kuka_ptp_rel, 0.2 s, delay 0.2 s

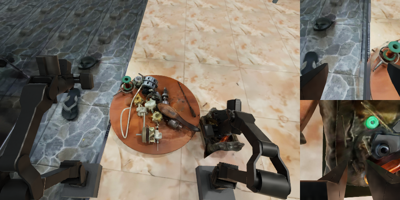R joints -12 75 38 -42 -4 -20, 225 -345 36, 20 3 -98, 15 -99 0, 21. L joints 1 69 74 -43 1 0, 352 313 295, 79 0 -62, 1 -100 1, 69. Camera -100 -8 823, 55 1 -84, 2 -100 0

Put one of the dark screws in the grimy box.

R: PTP_REL {A1 0.15, A2 0.16, A3 0.23, A4 0.11, A5 -0.15, A6 -0.52}
L: GRIP(69.6)
